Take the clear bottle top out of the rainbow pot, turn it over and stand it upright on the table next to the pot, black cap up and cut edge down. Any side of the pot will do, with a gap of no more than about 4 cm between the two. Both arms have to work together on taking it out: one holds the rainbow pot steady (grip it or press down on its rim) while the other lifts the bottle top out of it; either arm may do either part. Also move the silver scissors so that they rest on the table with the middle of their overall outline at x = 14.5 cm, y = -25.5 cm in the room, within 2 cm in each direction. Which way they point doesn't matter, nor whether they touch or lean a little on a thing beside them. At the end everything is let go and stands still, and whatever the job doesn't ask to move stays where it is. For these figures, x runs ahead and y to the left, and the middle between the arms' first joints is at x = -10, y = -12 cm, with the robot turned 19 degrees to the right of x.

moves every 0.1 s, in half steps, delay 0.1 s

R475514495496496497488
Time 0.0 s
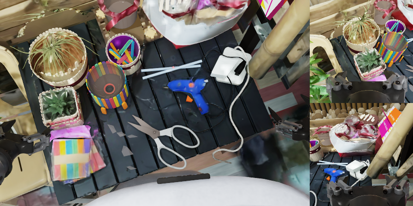C575 R582738315470559575594503535090e622649183 L427736300516580558598494481090e396643176

R447526487495490495488
R429530484494488497491
R457518492496492497500
R457518492496492497488
R447526489495490495488
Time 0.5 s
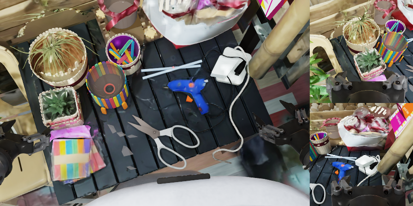C575 R572744312467563570591501541077e622653186 L427736300516580558598494481090e396643176

R431530485492490497491
R457516492496494497500
R457516492496492497487
R445526487495490495488
R433530485494490497492
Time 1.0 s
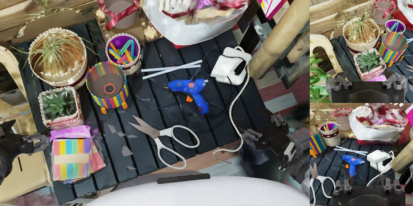C575 R559750309465568564588499548060e621658189 L427736300516580558598494481090e396643176

R457520490496494499500
R459522490494494497487
R447530487493490495487
R433530485494488497491
R461520493496494497500
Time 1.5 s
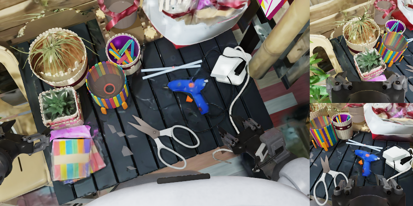C575 R545757306462572558583500555044e618665194 L427736300516580558598494481090e396643176

R461524491494494497486
R449532489493490495486
R435536485493488495490
R459522490496492497500
R461526491496494497500
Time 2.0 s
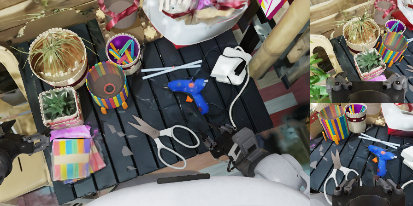C575 R533764303461577551579500562030e614673199 L427736300516580558598494481090e396643176

R455540488497494496500
R445542487496494497500e478532527
R465532489496494499500e491520523
R473526492496494499494
R476528495496496497494
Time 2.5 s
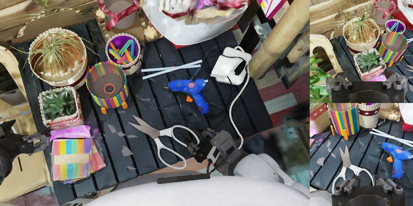C575 R523772301460579546575500566029e610679203 L427736300516580558598494481090e396643176

R475526493
R480522495498498498500
R484518496
R488514498498498500500
R490514497e502506516
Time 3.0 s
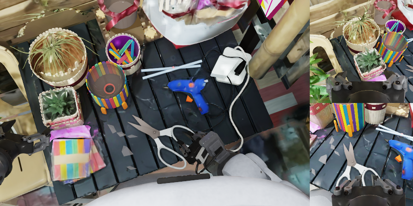C575 R518778299460580544574500567024e606683206 L427736300516580558598494481090e396643176

R490512497498498498500e502506516
R490512497
R490512497500496500500
R494508497
R500504500
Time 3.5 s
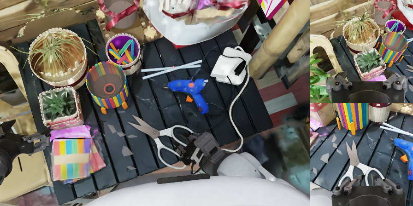C575 R516780299459581542573500569024e606684208 L427736300516580558598494481090e396643176

hold
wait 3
R502512500500502498500
R504524501
R500524500
R500520500
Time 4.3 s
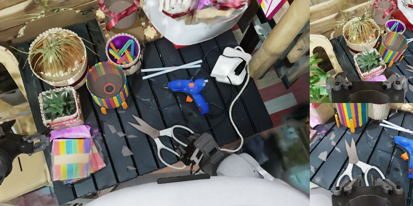C575 R517783299460581543573500568024e605685209 L427736300516580558598494481090e396643176

R498510500500502502476
R498504500500502502476
R498500500500500500486
hold
hold
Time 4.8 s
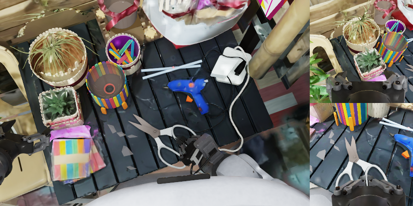C575 R516785299460581543573500568004e604685209 L427736300516580558598494481090e396643176

hold
R500488498
R500474498
R500464502
R501462504
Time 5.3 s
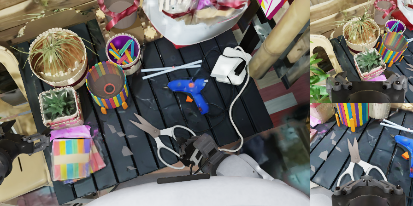C575 R516782298460581543573500568000e605685208 L427736300516580558598494481090e396643176

R499476504
R500490502
hold
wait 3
R504506501500504500515
R504512501500508500515
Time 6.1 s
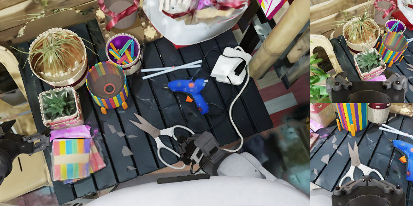C575 R516779299460581543573500568001e606684208 L427736300516580558598494481090e396643176

R498518500498508502521
R498520500498506502513
R500514502500502500507
R500512502
R497512504
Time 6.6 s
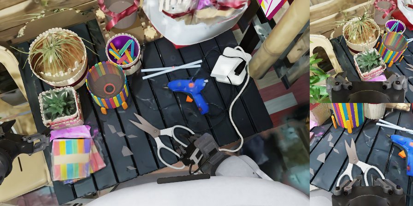C575 R517782299462581544576500565023e603685206 L427736300516580558598494481090e396643176

R496516499
R494510499
R494510499
R494510501
R494508499500500500477e503502510
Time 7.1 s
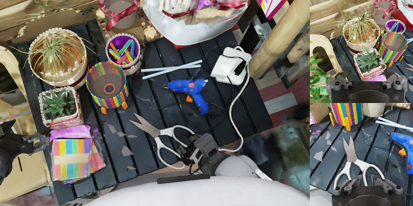C575 R518785300463581544576500564023e603685207 L427736300516580558598494481090e396643176

R494504497500500500477e505500509
R496500499502500500487
R498500500500500500495
R498502500500500502495
R498502500500500502495
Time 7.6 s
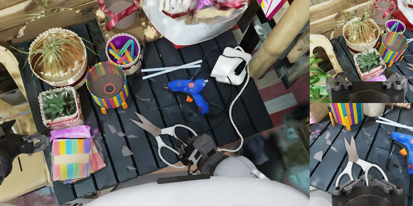C575 R517786299463581545577500564006e603686208 L427736300516580558598494481090e396643176

R498500500
hold
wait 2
R498486500
R500472498
R498462502
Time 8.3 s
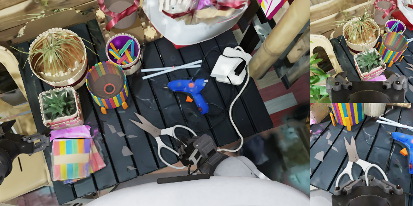C575 R517785299462581544577501564006e603685208 L427736300516580558598494481090e396643176

R497462504
R497476504
R499490504
hold
hold
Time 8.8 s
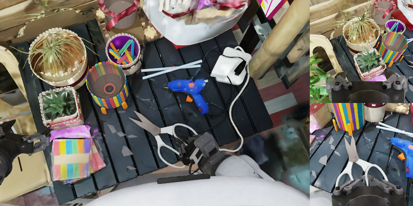C575 R517779299462581545577501564006e606684208 L427736300516580558598494481090e396643176

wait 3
R509500509500484500495
R518500519500466500495
R526500532502462498495
R522502529502462498495
R519506523500462498495
R521508523500462498495
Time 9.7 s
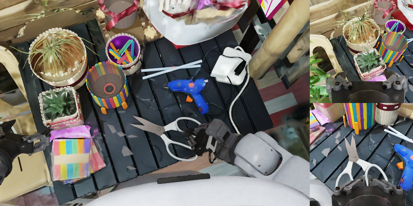C575 R520779303450581532555501584006e617681222 L427736300516580558598494481090e396643176

R518514519500472500495
R516520516500484498495
R509518505500490498495
R504514503
R504516501
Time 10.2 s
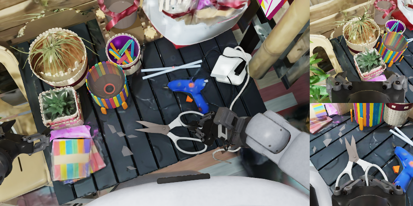C575 R524782307446581523539500592006e621679234 L427736300516580558598494481090e396643176

R500518498
R496518497
R496516497
R498512500
R496506499498500500515
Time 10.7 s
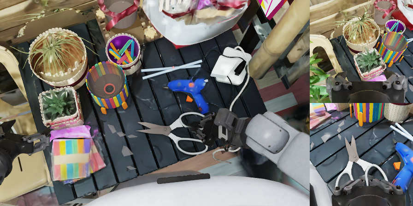C575 R525785307446581522538500592006e620680234 L427736300516580558598494481090e396643176

R494502499500500502515
R496500497500500502512
R499502496
R500504498
R500504498
